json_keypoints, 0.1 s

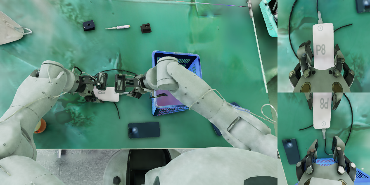R 375 158 69, 1 51 -86, 100 -1 0, 46. L 369 277 26, -5 -68 -73, -100 8 -1, 71. Camera 151 195 853, 26 -10 -96, -3 -100 10
{"right": {"points": [374.1, 95.8, 171.7, 342.6, 158.0, 68.7, 408.1, 157.2, 69.0]}, "left": {"points": [375.2, 358.5, 113.9, 323.7, 280.3, 26.2, 414.6, 273.0, 26.7]}}

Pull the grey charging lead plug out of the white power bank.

{"right": {"points": [371.5, 100.1, 144.8, 341.5, 162.1, 42.0, 401.6, 161.7, 41.8]}, "left": {"points": [375.2, 358.7, 114.1, 344.5, 278.6, 26.5, 394.0, 274.7, 26.8]}}
